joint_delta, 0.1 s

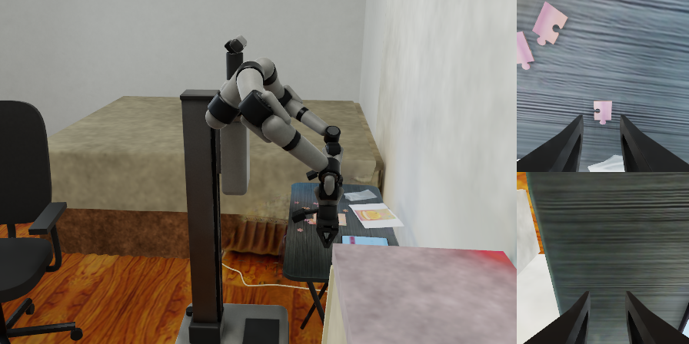R joints -53 74 -78 -98 -75 -44 -23, 345 -342 82, 2 0 -100, 5 100 0, 28. L joints -32 52 -55 -99 -64 -43 -56, 409 185 27, 1 1 -100, -9 100 0, 30. Torso joints 649. Base. Camera 209 -1732 822, -5 94 -34, 100 6 0

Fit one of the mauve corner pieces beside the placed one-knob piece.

R502501502506493497509499 L501500500500499500500499 B500500500
